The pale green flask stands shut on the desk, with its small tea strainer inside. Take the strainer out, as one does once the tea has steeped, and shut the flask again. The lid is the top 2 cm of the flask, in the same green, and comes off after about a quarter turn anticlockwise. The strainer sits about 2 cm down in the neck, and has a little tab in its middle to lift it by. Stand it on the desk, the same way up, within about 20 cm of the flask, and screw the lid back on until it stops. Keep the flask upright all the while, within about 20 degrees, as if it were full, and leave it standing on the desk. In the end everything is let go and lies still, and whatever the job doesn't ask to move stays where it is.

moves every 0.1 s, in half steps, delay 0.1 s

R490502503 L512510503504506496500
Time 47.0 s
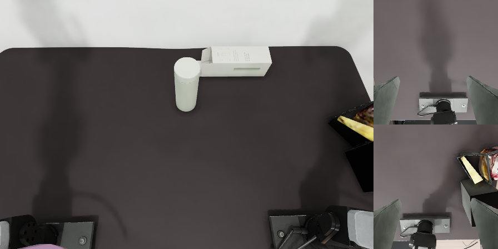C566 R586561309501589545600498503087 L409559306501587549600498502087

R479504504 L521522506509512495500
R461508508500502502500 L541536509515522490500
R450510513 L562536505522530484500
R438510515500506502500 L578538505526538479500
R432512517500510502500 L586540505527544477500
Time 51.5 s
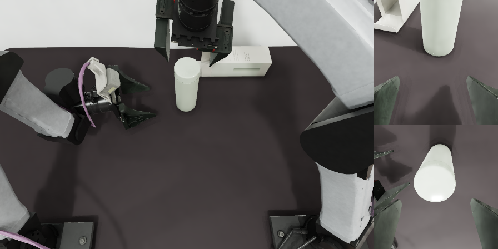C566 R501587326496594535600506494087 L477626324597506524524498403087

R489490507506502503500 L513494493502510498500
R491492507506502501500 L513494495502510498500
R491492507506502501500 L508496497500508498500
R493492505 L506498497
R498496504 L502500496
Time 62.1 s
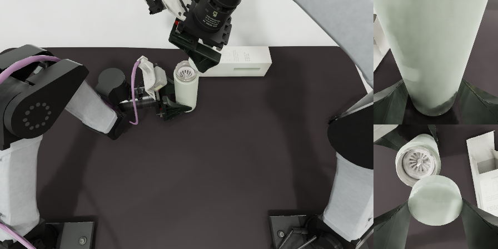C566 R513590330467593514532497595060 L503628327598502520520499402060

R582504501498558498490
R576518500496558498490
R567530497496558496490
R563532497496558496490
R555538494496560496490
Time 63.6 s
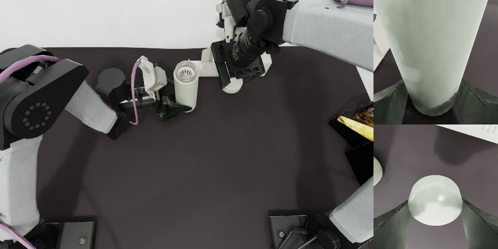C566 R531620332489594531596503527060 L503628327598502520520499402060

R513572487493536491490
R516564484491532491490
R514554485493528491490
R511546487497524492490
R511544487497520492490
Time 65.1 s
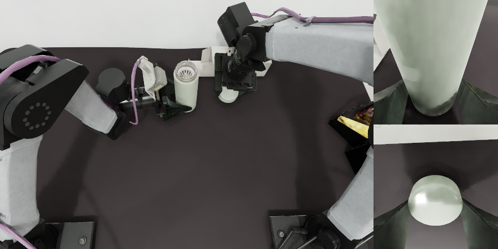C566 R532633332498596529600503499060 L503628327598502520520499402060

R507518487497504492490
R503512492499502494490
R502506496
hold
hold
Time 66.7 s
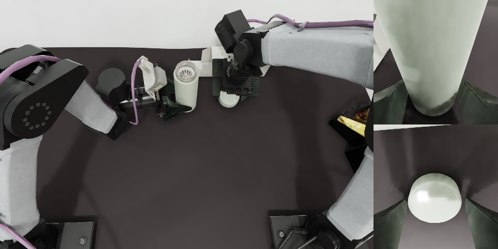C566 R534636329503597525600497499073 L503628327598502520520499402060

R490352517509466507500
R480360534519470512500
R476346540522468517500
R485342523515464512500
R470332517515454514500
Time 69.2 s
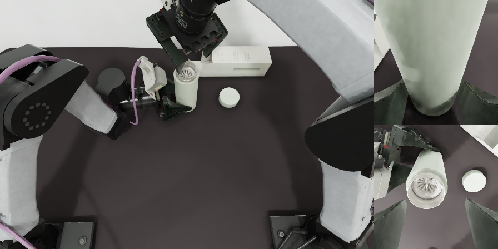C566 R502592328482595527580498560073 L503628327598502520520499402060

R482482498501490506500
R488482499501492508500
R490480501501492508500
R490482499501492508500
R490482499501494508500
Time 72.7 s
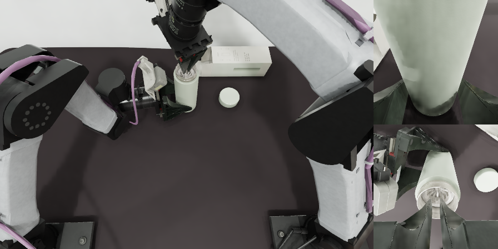C566 R499597327484596522585502553009 L503628327598502520520499402060

R504526498497504494500
R504524498497504494500
R504522498497504494500
R502520500499504494500
R502516500499504494500
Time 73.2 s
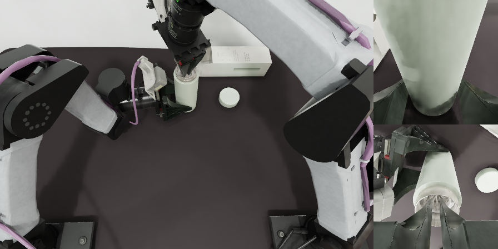C566 R499601327486597520585501553009 L503628327598502520520499402060

R504508500
hold
hold
hold
R500498500502502500491
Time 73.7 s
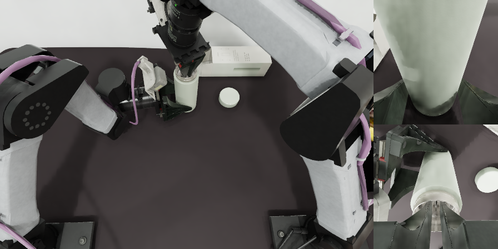C566 R499602327488597519585500552009 L503628327598502520520499402060

R500498500502502500491
hold
hold
hold
hold
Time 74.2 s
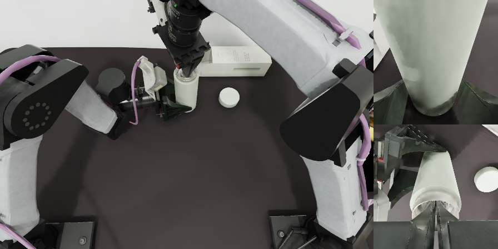C566 R499602327488597520586500552001 L503628327598502519520499402060

hold
hold
R498488498502498502500
R498478498504498504500
R498460498507498507500
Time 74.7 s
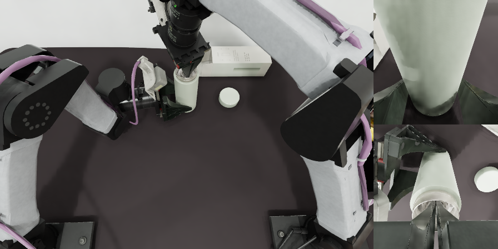C566 R499602327489597520586499551001 L503629327598503520520499402060

R498444498511498509500
R498422500517498514500
R498404500520498518500
R498418500516498516500
R498442500511498511500
R498466502507498507500
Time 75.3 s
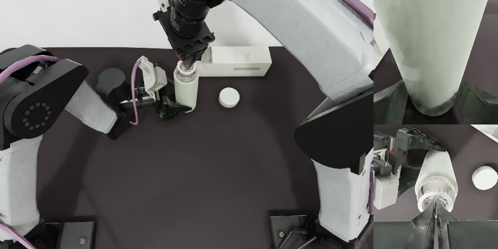C566 R499594327483595526586501551001 L503629327598503520520499402060

R496472502505498507500
R496472502506498505500
R496472502506498505500
R496472502506498505500
R498482502504498504500
R500488500
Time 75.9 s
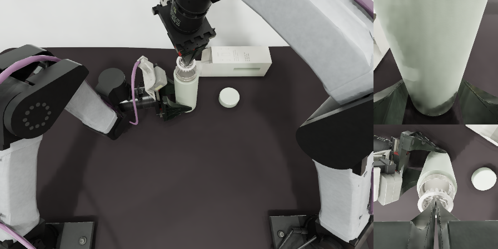C566 R499591327482594528586501551001 L503628327598503520520499402060

R500490498
R500490498
R500492498
R500492500
R500496500
hold
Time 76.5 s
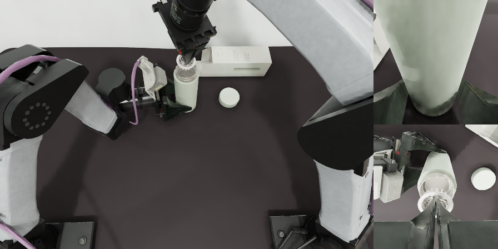C566 R499590327481594529586502551001 L503628327598502520520499402060

hold
hold
R525502489500506498500
R553502476498512498500
R576504464496518498500
R585510463494520497500
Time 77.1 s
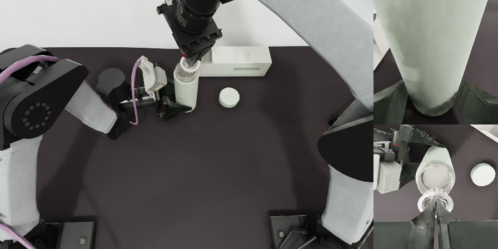C566 R504588323480593530586502551001 L503628327598502520520499402060

R592520468492526495500
R566528481490522495500
R562540483490524495500
R569554479491528493500
R584560471489532493500
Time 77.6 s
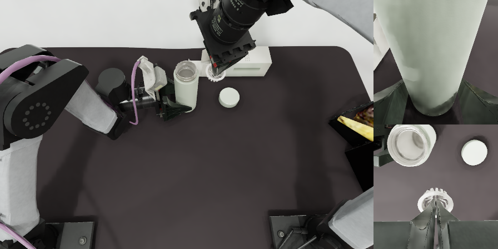C566 R517589316483594530591503541001 L503628327598502520520499402060

R564544483493526493500
R554556488493526493500
R547578489493528493500
R556600482489534491500
R548578487489528491500
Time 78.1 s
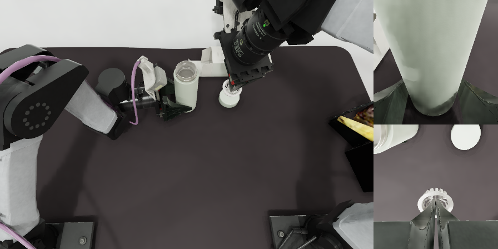C566 R526598312487595529596504529001 L503628327598502520520499402060

R535578492491528491500
R526586499495528493500
R529606495491530491500
R529586491489526489500
R527588493489526489500
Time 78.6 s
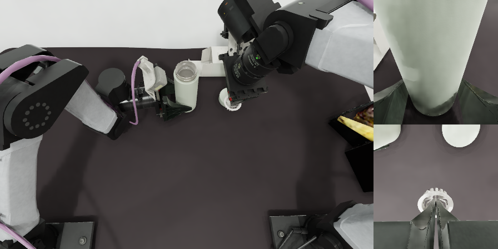C566 R528610311491595529598504518001 L503628327598502520520499402060

R524596499489526489500
R527608493485524488500
R529606489485524486500
R529588489487520487500
R529576489487518487500
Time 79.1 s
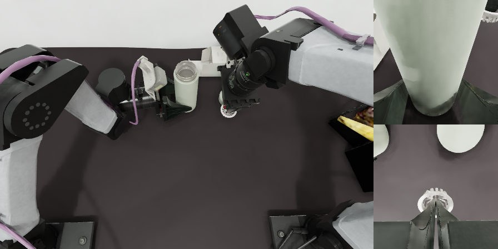C566 R527619312493595529599505510001 L503628327598502520520499402060

R527572491489516489500
R527570489489516489500
R528570487487516487500
R530566487487516487500
R527566489489514487500
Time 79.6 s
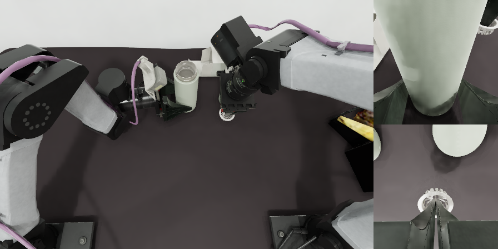C566 R527625313494596528600504505001 L503628327598502520520499402060

R528566487489514489500
R528562487489512489500
R530558485487512487500
R530552485489510487500
R528548487489510489500
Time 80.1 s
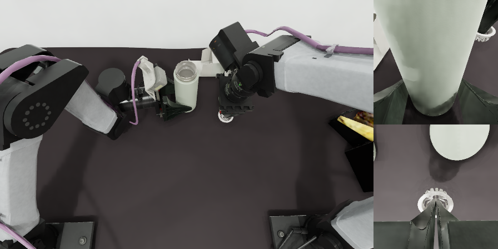C566 R527627313495596528600504503001 L503628327598502520520499402060

R528546487489510489500
R528546487489510489500
R525538489491508489500
R517522494497506494500
R508508501
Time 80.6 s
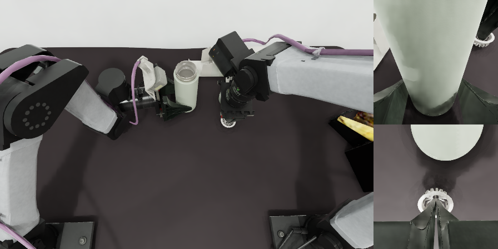C566 R530633311501597523600499499001 L503628327598502520520499402060

hold
hold
hold
hold
hold
R498500498498498500514
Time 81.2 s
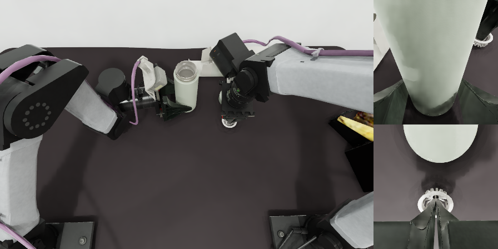C566 R531633311501597524600499498001 L503628327598502520520499402060

R498500498500498500509
R498500500500498500506
hold
hold
hold
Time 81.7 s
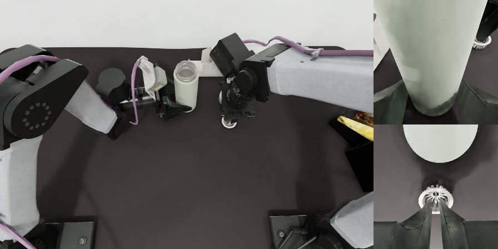C566 R531633311501597524600499498009 L503628327598502520520499402060

hold
R498490502502500502500
R496482504504500504500
R496464504509500507500
R496448504513500509500
R496432504519500512500
R495422506521500514500
R500448532517500510500
R504474555512500503500
R504488557508498501500
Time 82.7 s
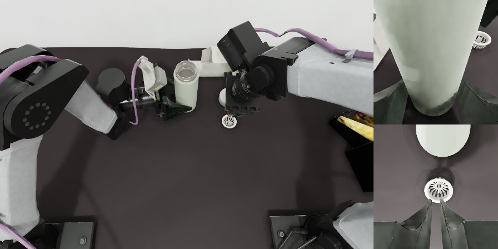C566 R532625314497595532600504497009 L503628327598502520520499402060

R497488564508496501500
R495484564508496501500
R495482566510496501500
R494482558510496503500
R493482549510496503500
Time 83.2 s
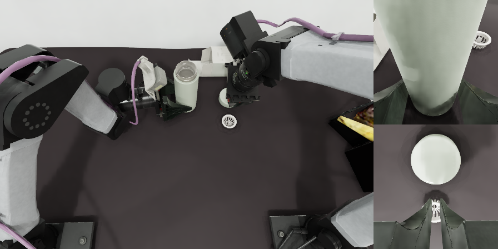C566 R533627322499595532600503497009 L503628327598502520520499402060

R493480546508498503500
R491480543508498503500
R493482542508498503500
R494482538508496503500
R494482538508496503500
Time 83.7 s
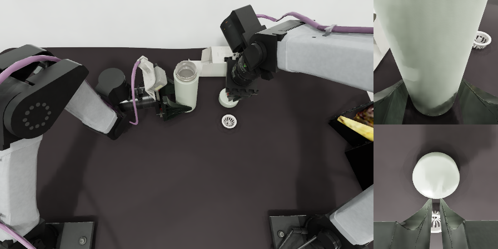C566 R533628327499594533600502497009 L503628327598502520520499402060

R492480535508498503500
R491480531508498503500
R491478527508498503500
R491478523508498503500
R491478523508498503500
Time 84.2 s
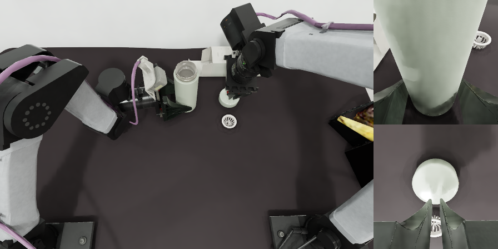C566 R533628328499594534600502497009 L503628327598502520520499402060

R493478523508498503500
R494482519506498503500
R499490512
R500496504
hold
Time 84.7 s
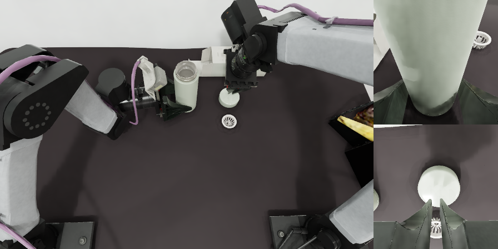C566 R532626331498593537600503498009 L503628327598502520520499402060

hold
hold
R500504500498500500540
R500508500498500500540
R500512500496500500540
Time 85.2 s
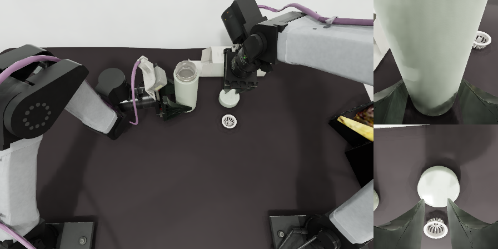C566 R532626331498593536600503498049 L503628327598502520520499402060

R502514498496500500536
R502514498496500500528
R502512498496500500510
R500520498494500497500
R498526498494500497500
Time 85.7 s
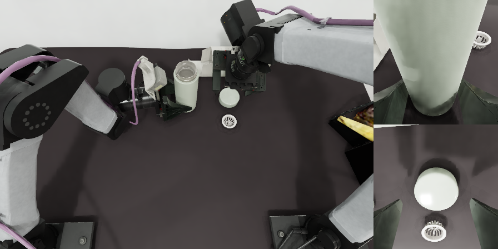C566 R533629331499594534600502498085 L503628327598502520520499402060

R498526498492500497500
R498522498494500499500
R498518500496500500500
R498516498496500500500
R498518500494500499500
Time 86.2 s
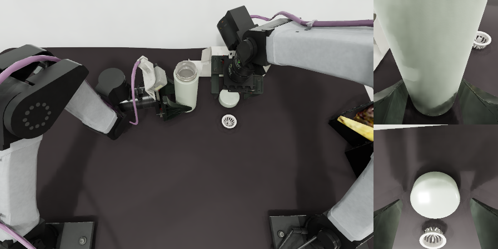C566 R533633331501595530600500498085 L503628327598502520520499402060

R498518502
R498510500
R498504498
hold
hold
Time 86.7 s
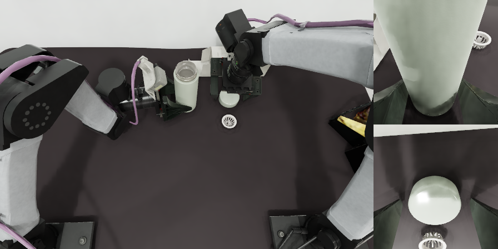C566 R533635331502596529600499498085 L503628327598502520520499402060

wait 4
R498502500500500500460
R498502500500500500460
R500502500500500500460
R500502498500500500460
R500500498500500500460
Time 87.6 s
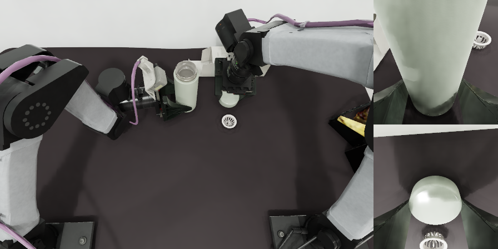C566 R533635331501596529600500498060 L503628327598502520520499402060

R500502498500500500460
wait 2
R500478498500488498490
R500452498502476498490
R500420500504462500490
R493388507508452503490
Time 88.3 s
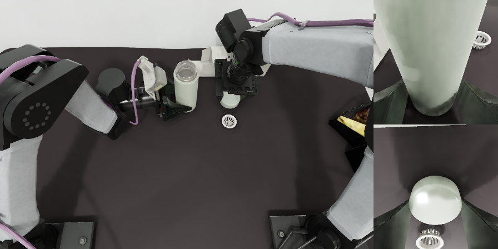C566 R534634329501597525600497506060 L503628327598502520520499402060

R491364513513448506490
R490354517517444508490
R493358511515442508490
R493366507513442507490
R489374505511442507490
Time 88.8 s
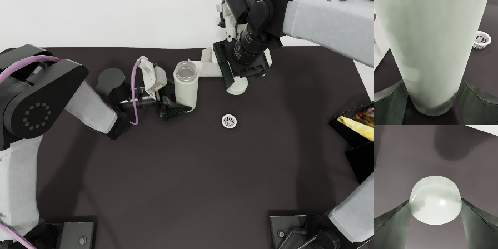C566 R534612331492596526593498538060 L503628327598502520520499402060

R486376502511442507490
R476388499513440507490
R468400499513440507490
R457420491511440505490
R445434488510440505490
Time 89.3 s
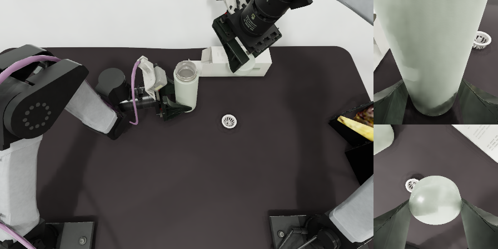C566 R532595332482595526577497564060 L503628327598502520520499402060

R428456482506438503490
R416474479504438502490
R410488476502440502490
R408492474502442502490
R434494479502458502490
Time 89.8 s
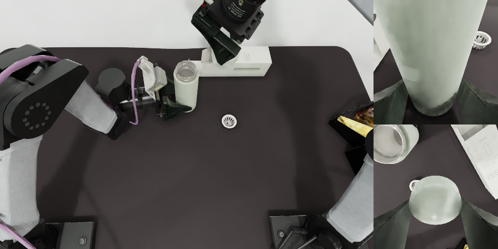C566 R518587330472594521547494588060 L503628327598502520520499402060

R438496479502462502490
R444496480500464502490
R442496480500464502490
R450498478500470502490
R456496479500474502490
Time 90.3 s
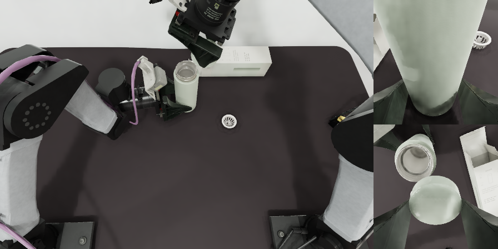C566 R509587329468593516528493596060 L503628327598502520520499402060

R462494480500478504490
R464494480498480504490
R466498480498482502490
R468498480498482502490
R468498480498482502490
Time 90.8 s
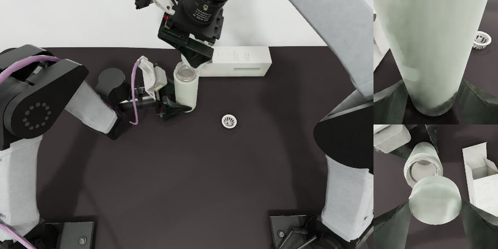C566 R505587329466593515520492598060 L503628327598502520520499402060

R468498480498482502490
R472498481498486502490
R480500480496488502490
R484498480496492502490
R486496482496492504490
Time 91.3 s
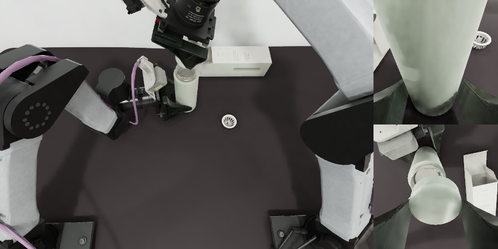C566 R502587328466593513514492599060 L503628327598502520520499402060

R486498482498494504490
R488498483496494502490
R490500485496496502490
R493500489
R496500498
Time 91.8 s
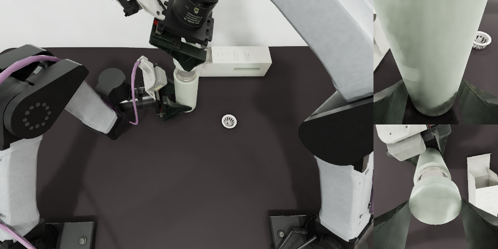C566 R501587326465593511512493599060 L503628327598502520520499402060

hold
hold
hold
hold
hold
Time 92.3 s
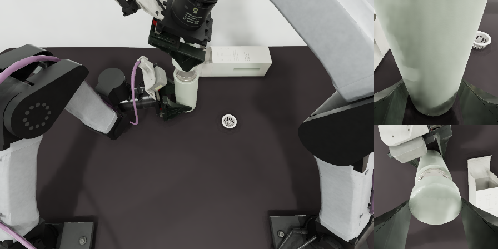C566 R500587326464593510512493599060 L503628327598502520520499402060

hold
hold
hold
R502496498
R500496500
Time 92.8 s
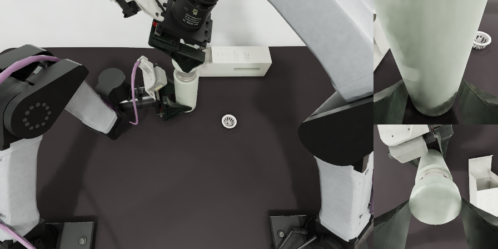C566 R500587326464593510512494599060 L503628327598502520520499402060

R500494500
R500494500
R500508500498500498490
R502520502496500496490
R502534502495500493490
R502544502491500491490
R502540500491500491490
R500542502491500491490
R500544502491500491490
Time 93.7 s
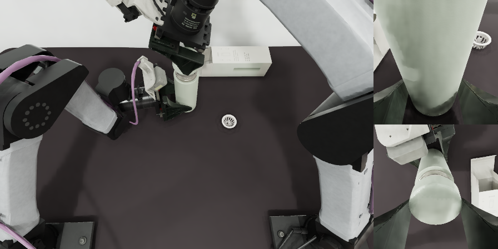C566 R500590326466594508512496599060 L503628327598502520520499402060

R502544502491500491490
R502538500493500491490
R502540500491500491490
R502544500491500491490
R502548500491500491490
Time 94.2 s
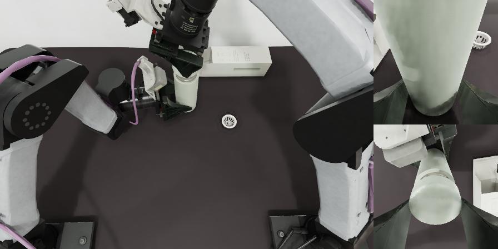C566 R500593326467594506512497599060 L503628328598502520520499402060

R502544500491500491490
R500540498491500491490
R500534498491500493490
R500528498492500495490
R498522498494500495490
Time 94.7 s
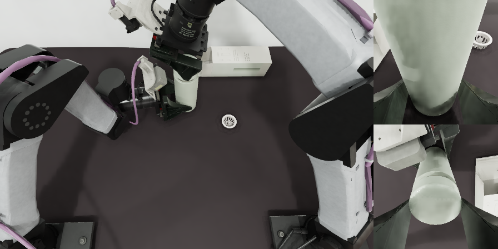C566 R500596326470595505511499599060 L503628328598502520520499402060

R500520498494500495490
R500520498494500495490
R498512500
hold
hold
